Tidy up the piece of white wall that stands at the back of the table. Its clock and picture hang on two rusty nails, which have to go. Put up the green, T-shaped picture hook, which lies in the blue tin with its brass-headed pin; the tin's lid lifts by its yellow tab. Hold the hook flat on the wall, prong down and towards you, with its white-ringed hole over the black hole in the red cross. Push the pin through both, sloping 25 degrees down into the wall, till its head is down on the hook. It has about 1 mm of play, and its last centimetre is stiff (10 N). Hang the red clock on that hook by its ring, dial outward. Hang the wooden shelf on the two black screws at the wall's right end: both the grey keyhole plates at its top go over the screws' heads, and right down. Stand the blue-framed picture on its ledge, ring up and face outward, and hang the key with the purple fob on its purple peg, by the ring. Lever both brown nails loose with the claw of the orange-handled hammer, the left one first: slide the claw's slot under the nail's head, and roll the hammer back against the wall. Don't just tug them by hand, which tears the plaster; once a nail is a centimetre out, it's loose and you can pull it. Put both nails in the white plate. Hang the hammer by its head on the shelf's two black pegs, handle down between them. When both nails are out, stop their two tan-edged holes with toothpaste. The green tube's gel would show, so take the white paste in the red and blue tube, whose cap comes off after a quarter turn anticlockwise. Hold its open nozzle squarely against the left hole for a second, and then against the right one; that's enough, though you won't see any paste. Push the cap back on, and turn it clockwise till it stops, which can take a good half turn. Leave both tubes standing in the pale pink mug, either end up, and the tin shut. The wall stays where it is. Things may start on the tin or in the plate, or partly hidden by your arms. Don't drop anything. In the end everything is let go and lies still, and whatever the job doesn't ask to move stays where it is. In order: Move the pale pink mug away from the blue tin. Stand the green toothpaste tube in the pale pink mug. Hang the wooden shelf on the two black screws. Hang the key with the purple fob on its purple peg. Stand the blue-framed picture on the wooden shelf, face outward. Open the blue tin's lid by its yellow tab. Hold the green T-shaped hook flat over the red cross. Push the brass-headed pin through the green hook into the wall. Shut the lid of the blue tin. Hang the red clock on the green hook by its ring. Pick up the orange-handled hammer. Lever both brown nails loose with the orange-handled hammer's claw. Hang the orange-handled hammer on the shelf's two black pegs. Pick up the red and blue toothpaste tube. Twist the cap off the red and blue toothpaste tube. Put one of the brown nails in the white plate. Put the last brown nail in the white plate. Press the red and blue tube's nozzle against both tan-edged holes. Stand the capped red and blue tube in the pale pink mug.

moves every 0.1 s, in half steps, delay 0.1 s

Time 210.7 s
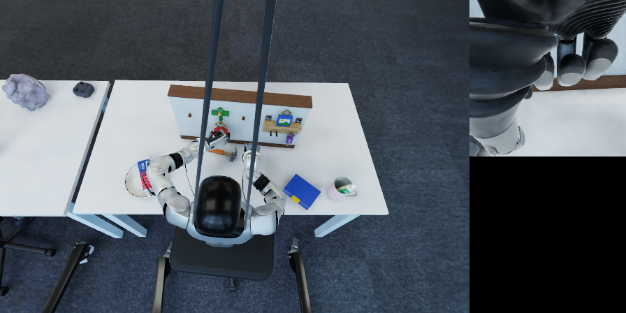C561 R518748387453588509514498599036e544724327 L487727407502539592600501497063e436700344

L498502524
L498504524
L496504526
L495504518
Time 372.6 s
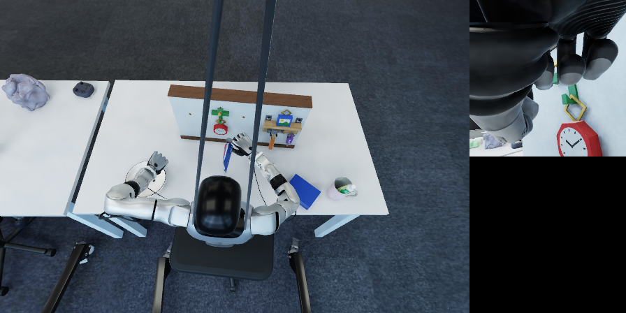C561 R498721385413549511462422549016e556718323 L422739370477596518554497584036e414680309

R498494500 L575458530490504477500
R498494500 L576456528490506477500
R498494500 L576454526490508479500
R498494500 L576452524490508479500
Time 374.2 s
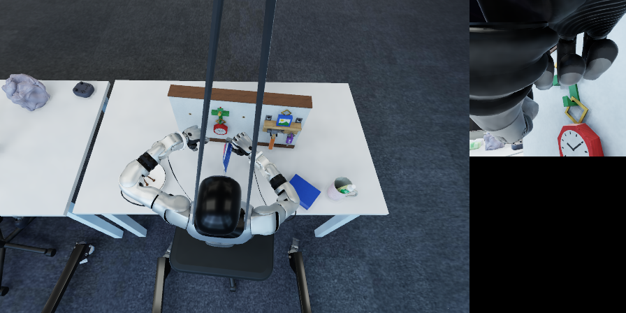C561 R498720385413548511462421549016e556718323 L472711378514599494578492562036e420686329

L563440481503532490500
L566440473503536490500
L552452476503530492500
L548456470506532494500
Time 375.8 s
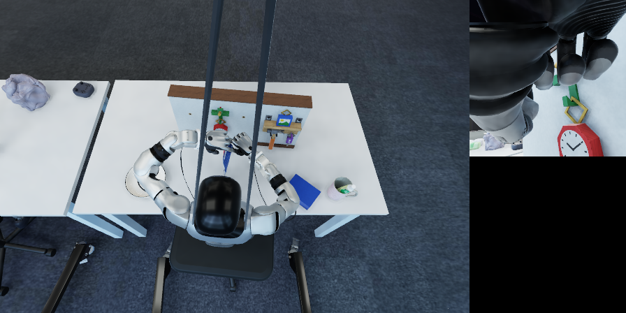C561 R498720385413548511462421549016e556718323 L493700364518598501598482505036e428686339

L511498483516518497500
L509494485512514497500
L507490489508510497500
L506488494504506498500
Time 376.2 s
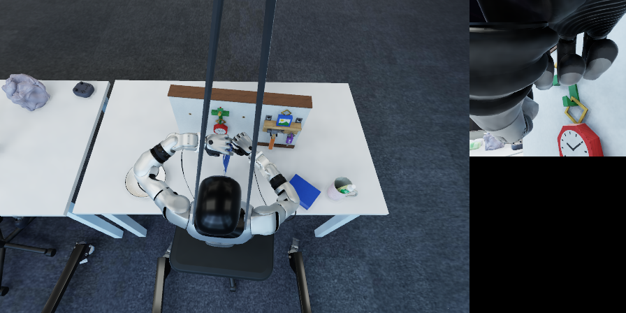C561 R498720385413548511462421549016e556718323 L493701362518598505598482498036e427687339

L506488496504504498500
L506488496
L506488496
L506488496
L506488496
L506488496
L506488496
L506488496
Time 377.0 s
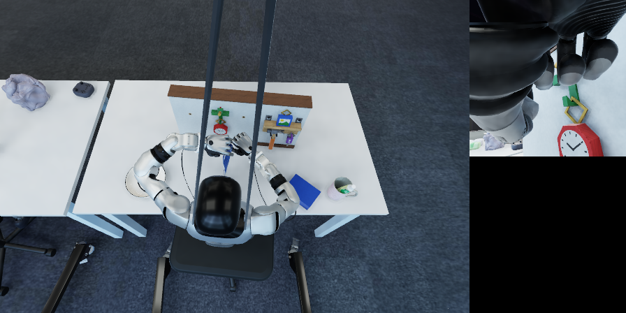C561 R498720385413548511462421549016e556718323 L494701362518598506598482497036e427687339

L504492498
L502496498
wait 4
L502510502
L504520502500500498500
L504524504
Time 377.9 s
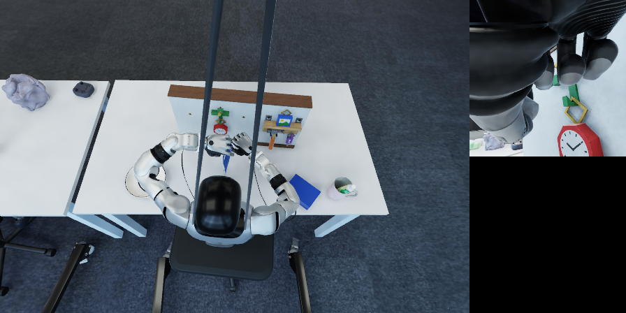C561 R498720385413548511462421549016e556718323 L494701362519598506598481496036e427688339

L502522502500498498500
L502518502
L502520502
L502518504
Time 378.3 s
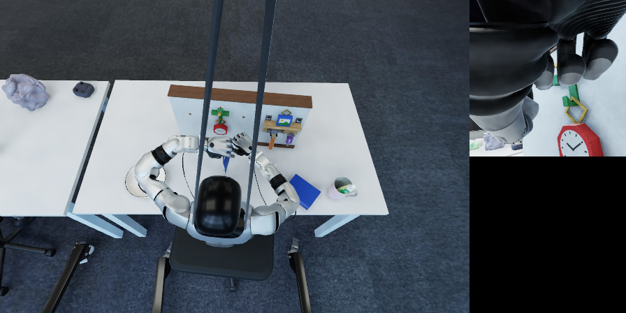C561 R498720385413548511462421549016e556718323 L495704362521598506598480497036e427690339

L504520502
L502518500
L502512500
L500506500
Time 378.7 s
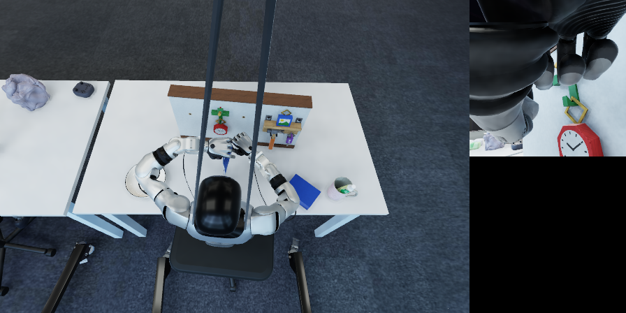C561 R498720385413548511462421549016e556718323 L495706363521598507598479497036e427691339

L500504500
hold
hold
L500504500
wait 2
L500502500498500500462
L500502500498500498462
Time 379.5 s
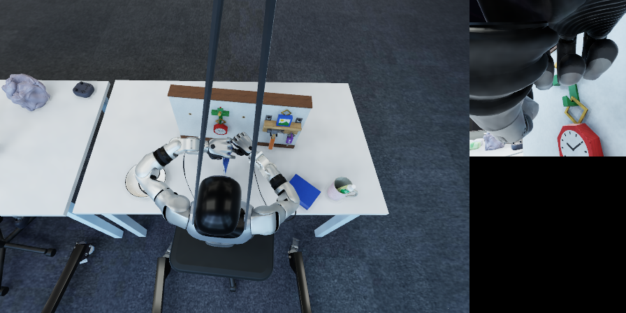C561 R498720385413548511462421549016e556718323 L495707362521598506598479497018e427691339

L498502500500500500484
L498502500500500500484
L498500498500500500484
L498500498
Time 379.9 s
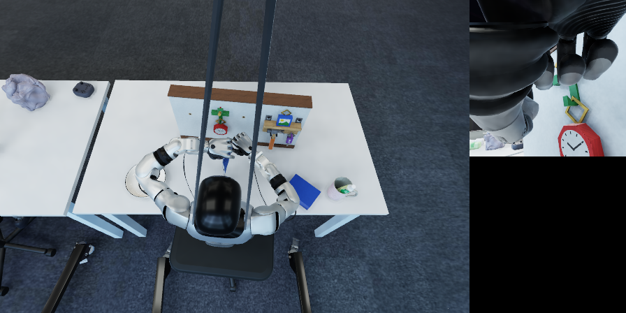C561 R498720385413549511462421549016e555719323 L495707362521598506598479497018e427692338

L498500500
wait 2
R500500500501504510490 L498502500499494488490
R500500500502510520490 L498502500498488476490
R500498500502514528490 L498500500497482466490
R502492502504516530490 L498494502499482464490
R502492502504516528490 L498494500499482464490
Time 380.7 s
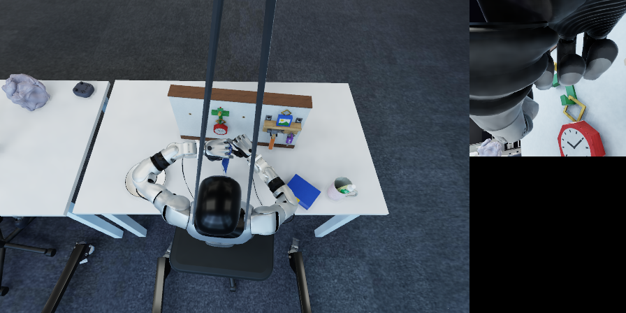C561 R498721385409537516475418551016e554722321 L495708362537593506592463507018e423696334

R502492502506516528490 L498496500501482466490
R502494502506516528490 L500496500501482466490
R502494502506514530490 L500498498501482466490
R502496502504514530490 L498498498499484466490
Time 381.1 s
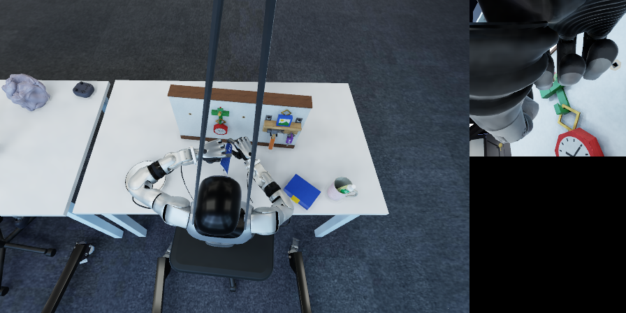C561 R498721385406521525495414551016e550727319 L495707362556582510581443517018e420701329

R502498500504514528490 L498500498499484466490
R502498500504516528490 L498500498500484468490
R502500500504516528490 L500500498499482466490
R502500500504516528490 L500502496497482466490
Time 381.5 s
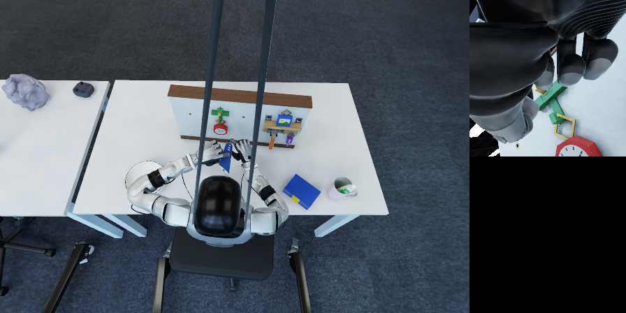C561 R498720385406504534514414549016e546730317 L494707362571569515564428526018e419706324

R502502500502514526490 L500502496497482466490
R500502498502514526490 L500502496498482468490
R500502498502514528490 L500504498498482468490
R500506502501510518490 L500502494498488480490e510538475
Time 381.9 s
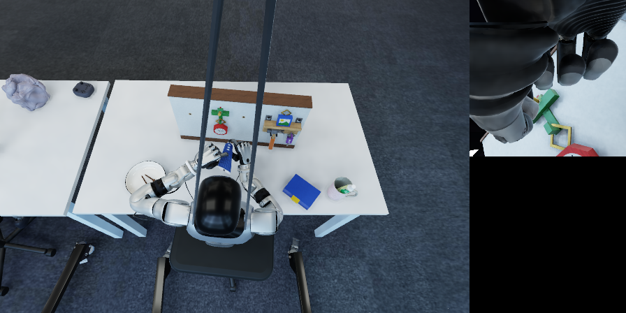C561 R498720386410488543532417545016e542733316 L495707362582553522544417534018e420713319

R500508506501504508490 L497500490499494492490e505522482
R499508508 L497496484
R497508510 L497496484
R497508508 L499498488
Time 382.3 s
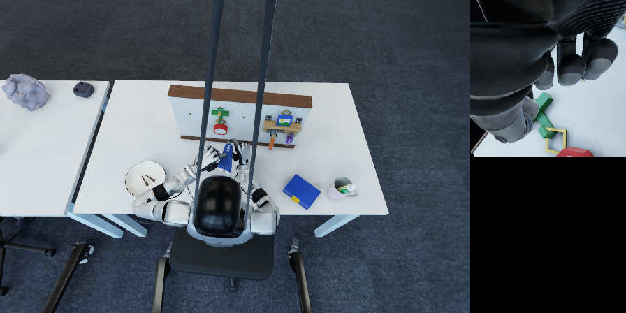C561 R499721388412485545536418543016e539733317 L494707360584549524540415535018e421716317

R494508506 L499496488
R490512507 L500490480
R490512505 L500490480
R490510501 L501492486
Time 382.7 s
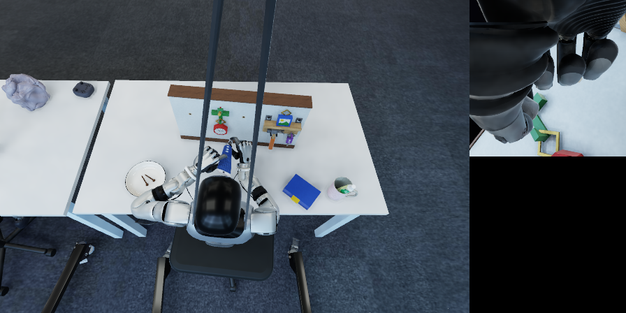C561 R500722390412485546537417543016e539732318 L494707359583550525540416536018e420716316

R490506495 L503494492
R488504495 L503498492
R488504495 L503498492
R488504495 L503498492
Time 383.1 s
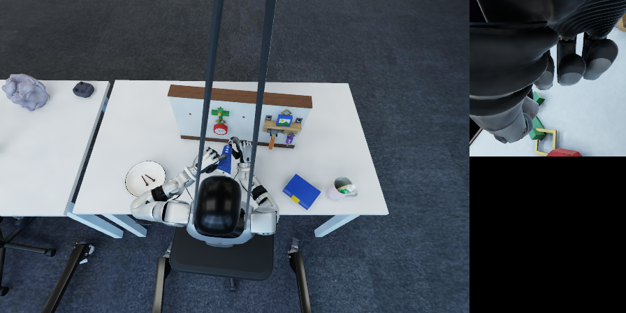C561 R500722390413485546537418543016e539732319 L494706359583550525540416536018e420716315

R487504493 L503498492
R487504493 L503498492
R487504493 L503498492
R487504493 L503498492
R487504493 L503498492
R487504493 L504498494
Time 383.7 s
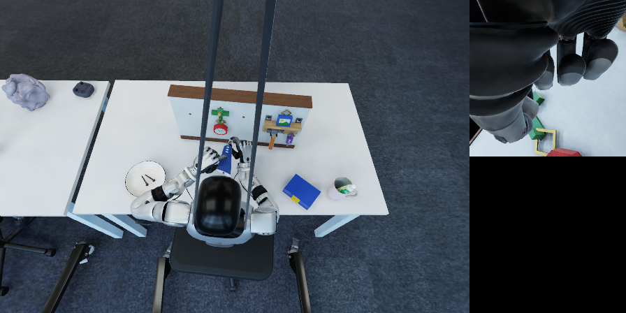C561 R500722390412485546537418543016e539732319 L494706358583550525540416535018e420716315

R489504493
R492502495
R494502496
R496502498
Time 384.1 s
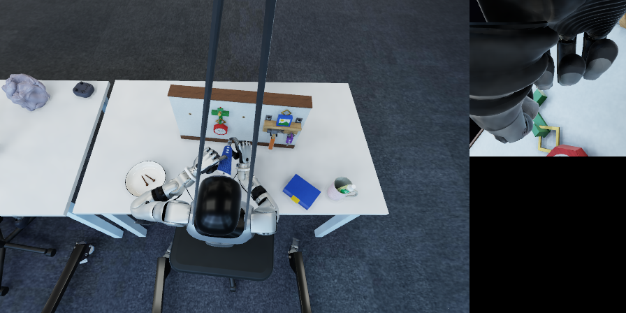C561 R499722390412485545536418544016e538732319 L494706358583550524540416535018e420716315

R496502498
hold
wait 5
R500530500 L494504504511504507490
R500560500 L491506509519506513490
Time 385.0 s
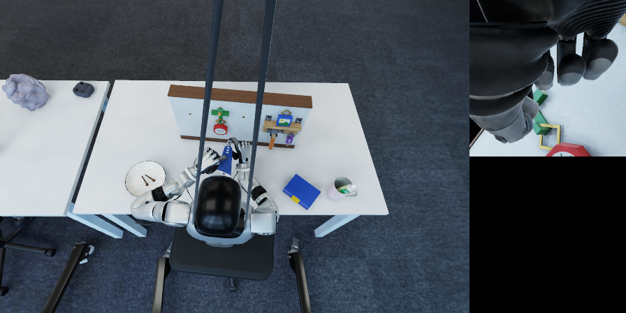C561 R498723389412484544537418544016e538732319 L494706358583550525541415534018e419715315

R502576502 L487508513523508516490
R502550502 L485508517527510518490
R504524500 L483512519532512522490
R502506500 L480516522532514526490
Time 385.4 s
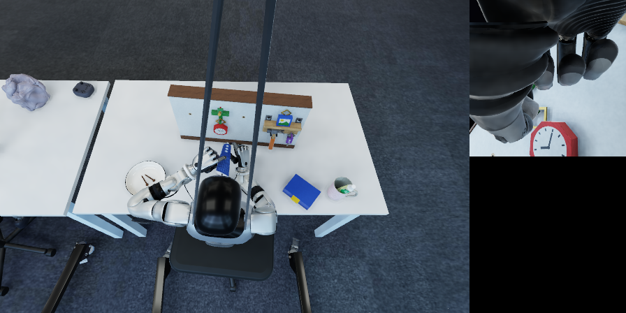C561 R499732389412485544537418544016e535732321 L492708360579555528552416518018e418711317

L478518524532514528490
L474522526530514530490
L472524528528512530490
L468526531527512534490
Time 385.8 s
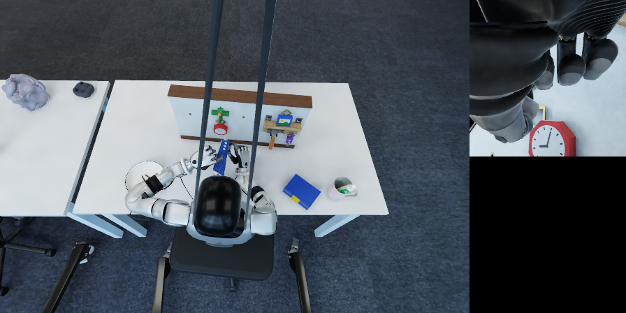C561 R499733389412485544537418544016e535732321 L489711364572562532566425497018e417707320

L464524533525510534490
L457522537523508536490
L451522540521508537490
L443518544519506539490
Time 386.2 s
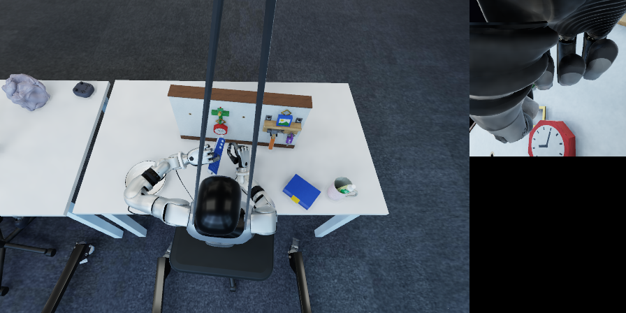C561 R499733389412485544536418544016e535731321 L483715369560571537580443481018e417702323

L437516547517502541490
L428508550513498541490
L422502550511494541490
L443498536506494528490
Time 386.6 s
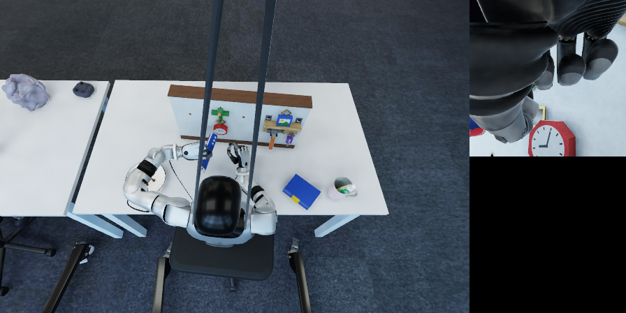C561 R499733389412485544536418544016e535731321 L474717375545579543589463474018e418697326

L440492531504490524490
L436484531504488524490
L436480533506486524490
L442480528502486520490
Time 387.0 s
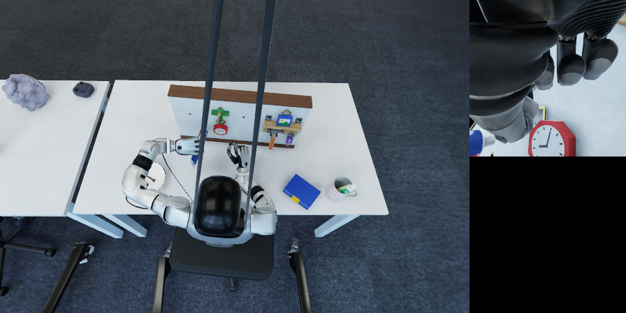C561 R499733389412485544536418544016e535731321 L463716381527584547595482476018e418692327

L450478524501486514490
L454476524501484512490
L459480519501486510490
L469482514500490506490
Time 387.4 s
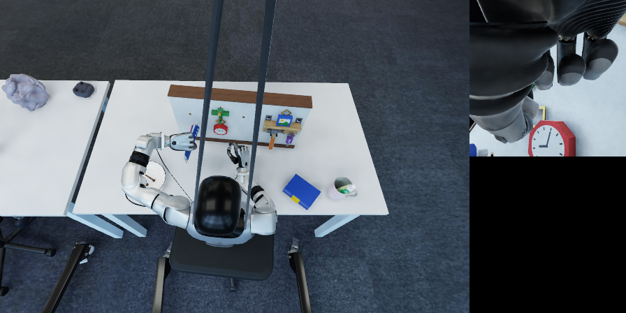C561 R499733389412485544536418544016e535731321 L457714383517586548598491482018e419689328

L477482516502492504490
L483484519502492502490
L488484521502492500490
L488486521502494500490
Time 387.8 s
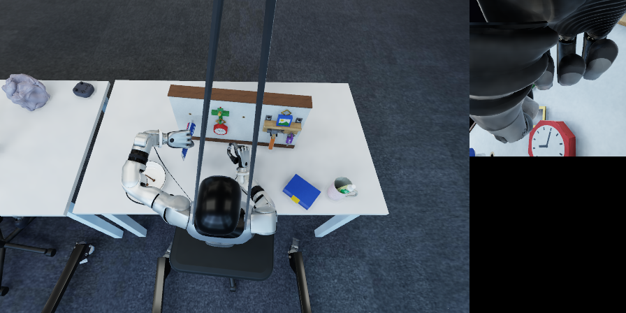C561 R499733389412485544536418544016e535731321 L454713386513587548599494484018e420688330

L486484521502494500490
L487484519502494500490
L489488513502494498490
L493488509
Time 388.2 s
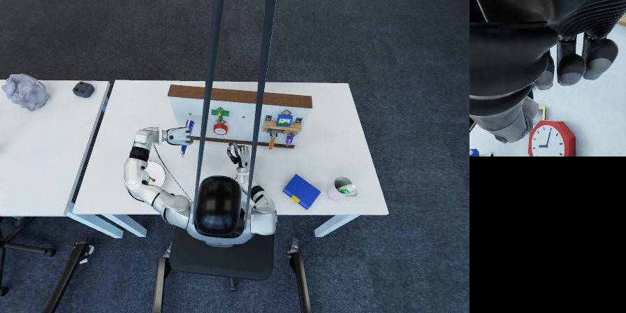C561 R499733389412485544536418544016e535731321 L453713388511587548599495486018e421688331

L496488506
L496488506
L496486506
L496486506
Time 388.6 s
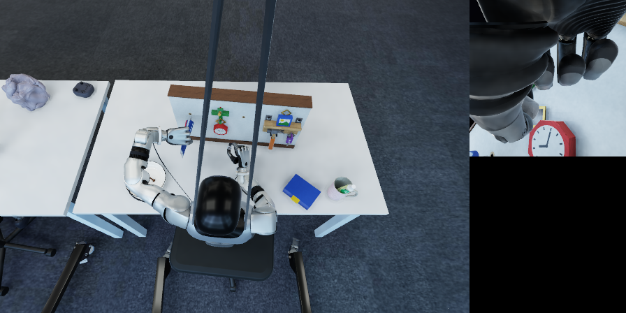C561 R499733389412485544536418544016e535731321 L453713388511587548599495486018e421688332

L496486504
L498486504
L498486504
L496488506
L496486506
L496486506
L496486504
L498486504
L498486504
L496486506
L496486504
L496486504
L496486504
L496486504
L496486504
L496486504
L496486504
L496486506
L498488504
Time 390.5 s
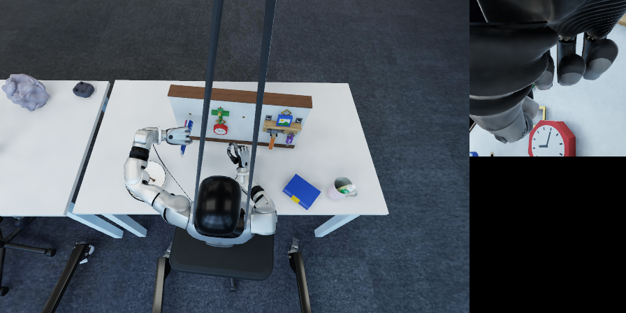C561 R499733389412485544536418544016e535731321 L452713388510587548599496487018e421688332

L500490504
L502492502
L500492502
L502492502
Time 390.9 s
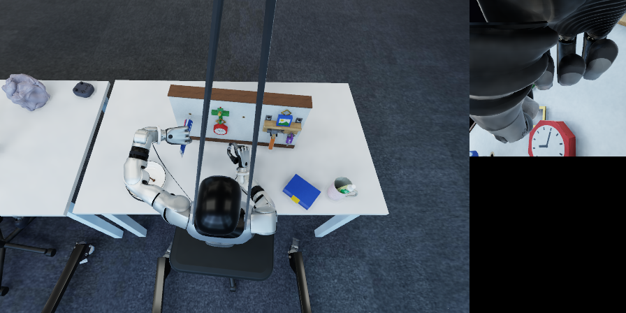C561 R499733389412485544536418544016e535731321 L452712389510587548599496487018e421687332

L502492502
L502492502
L502492502
L500492502
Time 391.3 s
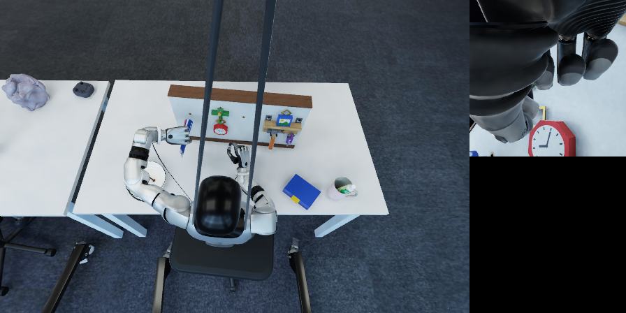C561 R499733389412485544536418544016e535731321 L452712389510587548599496487018e421687332

L502492502
L502492502
L502492502
L503492508
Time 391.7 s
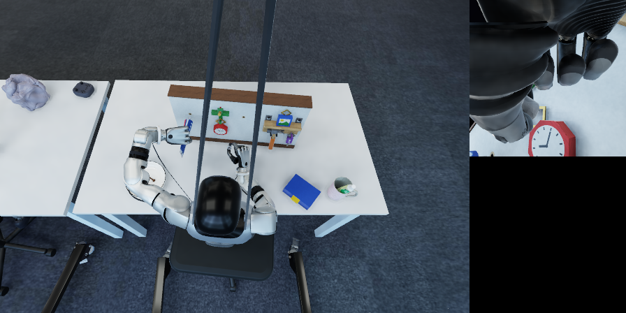C561 R499733389412485544536418544016e535731321 L452712389510587548599496487018e421687332

L503492514
L501494516
L497500514
L497500514
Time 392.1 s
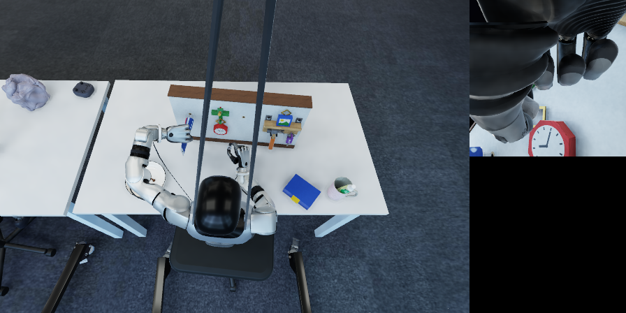C561 R499733389412485544536418544016e535731321 L453712391512587549599494487018e422687333

L499498514
L499496516
L499496510e506486506
L498498506e502486502
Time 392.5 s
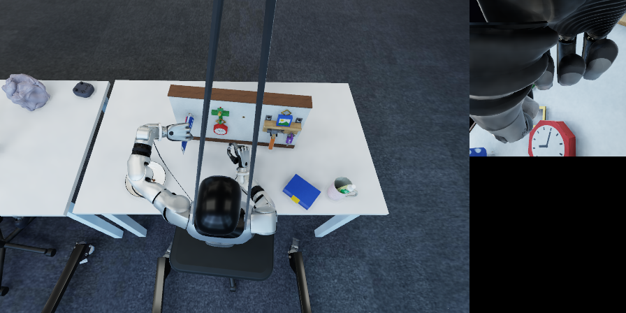C561 R499733389412485544536418544016e535731321 L453712392511587548599495487018e423687335

L498498504
L500498504
L500496506
L500494504
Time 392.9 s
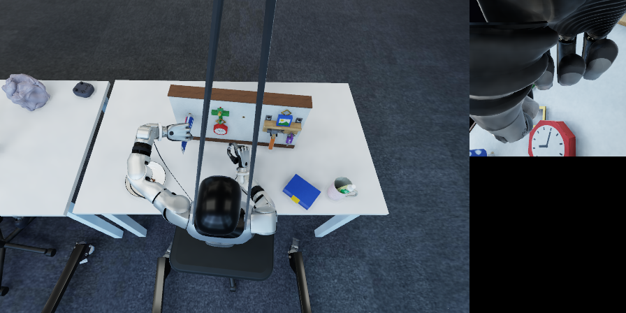C561 R499733389412485544536418544016e535731321 L453712392511587548599495487018e424686335

L500494504
L500494504
L498494506
L498494506
L500494504
L500494504
L500494504
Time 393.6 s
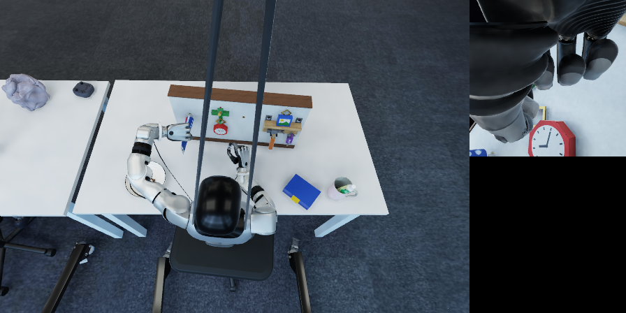C561 R499733389412485544536418544016e535731321 L453712392511587548599494487018e424686335

L500494504
L500494504
L500494504
L500494504
L498494504
L498494504
L498494504
L500494504
L500494504
L500494504
L500494504
L500494504
L500494504
L500494504
L500492502
L500492500
L500490502
L500490502
L500492502
L500494502
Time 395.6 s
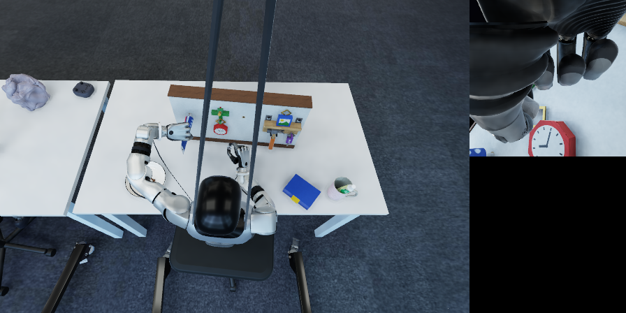C561 R499733389412485544536418544016e535731321 L453711392511587548599494488018e424685335

L500496504
L500496502
L500496502
L500496504
L500496502
